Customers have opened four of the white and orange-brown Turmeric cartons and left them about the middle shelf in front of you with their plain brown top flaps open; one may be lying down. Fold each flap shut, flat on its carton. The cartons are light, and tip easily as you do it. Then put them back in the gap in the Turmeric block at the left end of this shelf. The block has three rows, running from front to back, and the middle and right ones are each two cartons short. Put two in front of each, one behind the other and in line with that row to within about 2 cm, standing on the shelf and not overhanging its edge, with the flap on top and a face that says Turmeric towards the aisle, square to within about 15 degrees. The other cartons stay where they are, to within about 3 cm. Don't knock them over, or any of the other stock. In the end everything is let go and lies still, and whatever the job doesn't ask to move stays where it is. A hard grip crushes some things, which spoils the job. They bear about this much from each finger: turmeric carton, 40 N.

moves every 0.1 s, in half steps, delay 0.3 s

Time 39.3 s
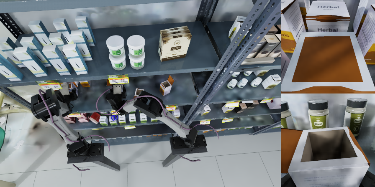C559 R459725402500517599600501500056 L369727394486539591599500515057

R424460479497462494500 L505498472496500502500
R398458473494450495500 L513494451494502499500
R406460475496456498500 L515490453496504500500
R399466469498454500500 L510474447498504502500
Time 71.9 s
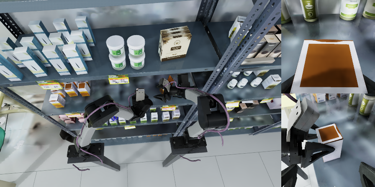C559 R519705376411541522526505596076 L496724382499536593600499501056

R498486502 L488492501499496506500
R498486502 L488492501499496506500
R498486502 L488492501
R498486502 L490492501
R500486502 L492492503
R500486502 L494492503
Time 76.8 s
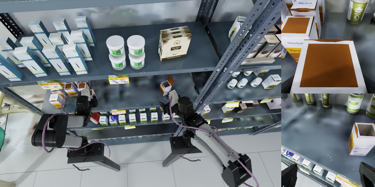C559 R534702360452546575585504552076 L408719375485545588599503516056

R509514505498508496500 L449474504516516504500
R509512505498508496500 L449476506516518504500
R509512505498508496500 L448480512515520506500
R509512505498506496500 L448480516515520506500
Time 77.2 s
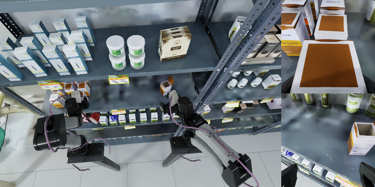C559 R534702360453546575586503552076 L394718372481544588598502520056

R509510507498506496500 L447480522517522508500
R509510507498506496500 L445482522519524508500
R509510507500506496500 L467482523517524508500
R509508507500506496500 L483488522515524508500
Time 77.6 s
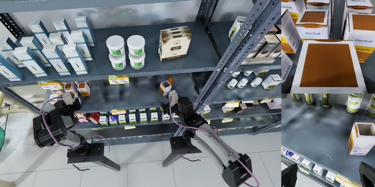C559 R534702360453546575586503552076 L380719370479543588597502523056

R507506507500506496500 L491492523515524508500
R507506507500506496500 L495506526513518506500
R507506507500506496500 L495514526512512503500
R509506507500506496500 L505510527514510504500
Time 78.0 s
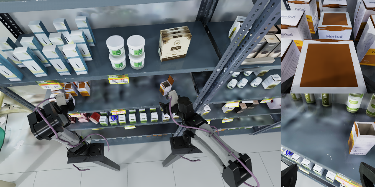C559 R534703360453546575586503552076 L371720371480541589598502521056

R509506507500506496500 L509506527514510504500
R507504507500506496500 L514508518508510501514
R507504507502506498500 L517508508504510496514
R507504507502506498500 L522508502500510496510
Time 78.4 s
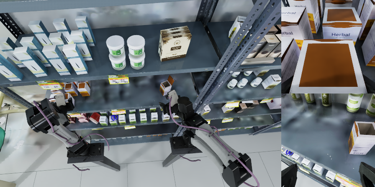C559 R534703360453547575586503552076 L368724373480539590598503520056

R507502507502506498500 L522508500500510496500
R507502507502506498500 L532500483497514494500
R507502507502506498500 L542492468495516493500
R507502507502506498500 L547476455493518493500
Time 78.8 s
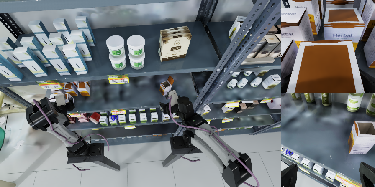C559 R534703360453547575586503552076 L368724373480538590598503520067

R507502507502506498500 L544472449491516491500
R506502505 L553476454489518491500
R504502504 L569486459487522489500
R502504502 L595504474490524485505
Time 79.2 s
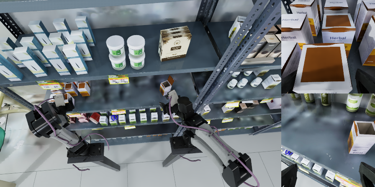C559 R535703360454547575586503551076 L369718369481538590598504519067

L612516488490526483505
R500504500 L605526496492524483500
R500504500 L598526503493524487506
R500504500 L592524506495522489506
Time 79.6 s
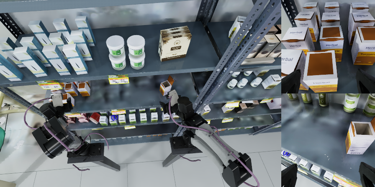C559 R535703361455546576587502550076 L375709365484537591599507515069

R500504500 L592522508495524491500
R500506500 L595516515499528494505
R500504500 L592514520500528498505
R500504500 L592514522502530498500
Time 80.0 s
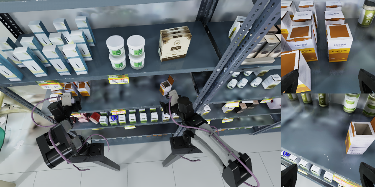C559 R535703361455546577587502550076 L390710366496539592600504502074

R500504500 L590512524502530500505
R500504500 L588510526502528500505
R500506500 L591506528502530500500
R500506500 L591502530502530498505
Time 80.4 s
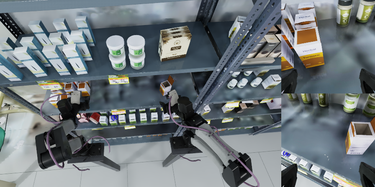C559 R535703361455546577587502550076 L404711370510540591599504487078

R500506500 L591496532504528498505
R500506498 L593494532506528499500
R500506498 L595496529504528498505
R500506498 L596498527504528496505
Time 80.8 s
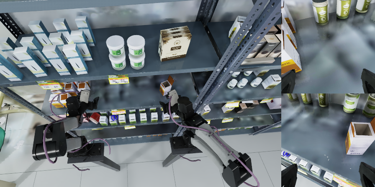C559 R535702361455546577587502550076 L418714373523543587596505472083

R500506498 L596496525504528496500
R500506498 L598498523505528494500
R500506498 L600500521503526494500
R500506498 L600500521503526494500
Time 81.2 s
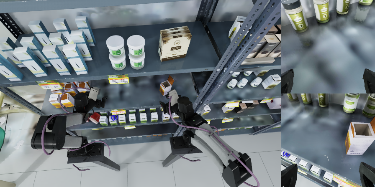C559 R535702361455546577587502549076 L432715377535544583591506459086

L600502519503526494500
L599506517503526494500
L601510513501526494500
L601512511501524494500
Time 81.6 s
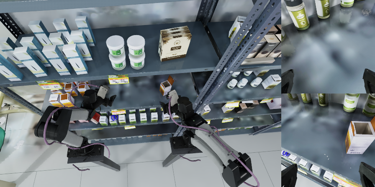C559 R535703361456547576587502549076 L447716380545544577585505447086

L604512510501524494500
L602512507501524494500
L600516505499524494500
L600520503498524496500
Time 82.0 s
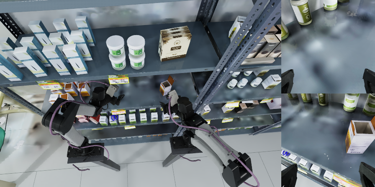C559 R535703361456547576587502549076 L461717382554545571578505438086

L599524501496522496500
L601526497494522495500
L599526495492522495500
L599526495492524495500
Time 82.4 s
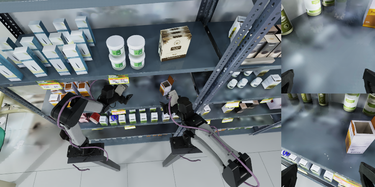C559 R535703361456547576587502549076 L476718384561545565571504430086

L599526493492524495500
L600526491492526495500
L602526485492528495500
L602526483493530493500
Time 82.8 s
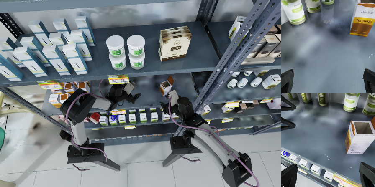C559 R535703361455547576587502549076 L491719386568543560565504424086

L597526481493530493500
L585530477492528495500
L559532476490522497500
L551532475492520497500
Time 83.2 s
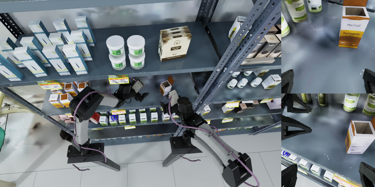C559 R535703361455547576587502549076 L505718388574541553558503418086

L547532477492518499500
L549534479492518497500
L547532477494518497500
L539532478494518499500
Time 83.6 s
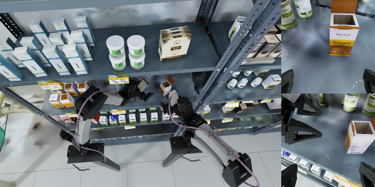C559 R535703361455547576587502549076 L512718388577540549553502415086

L532530481494514499500
L530526485496512500500
L530524487496512498500
L529526489498510498500
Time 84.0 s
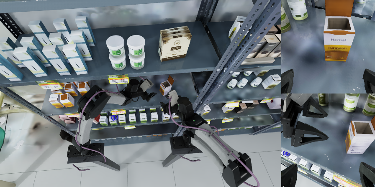C559 R535703361455547576587502549076 L517719389579540547550502413086

L526528487496510500500
L522530484496510500500
L518530482496510500500
L516532482496510500500
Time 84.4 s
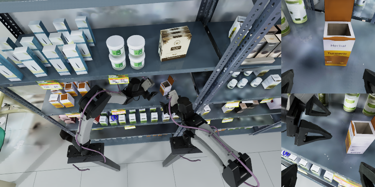C559 R535703361455547576587502549076 L519717390580538547550502413086

L516532482496510500500
L516532482496510500500
L516532482496510500500
L516532484496510500500
L516526484496508500500
L513510489498506498500
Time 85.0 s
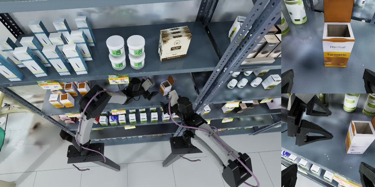C559 R535703361455547576587502549076 L520717390580538546549502413086

L511496493500506496500
L509494495502506496500
L508494497502506496500
L508494497502504496500
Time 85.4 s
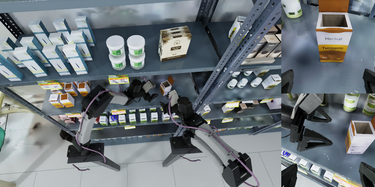C559 R535703361455547576587502549076 L521722388580541544548501412086

L508494497
L508494497
L508494497
L508494497
L506496497
L506498497
L502502498
L502504498
L502504498
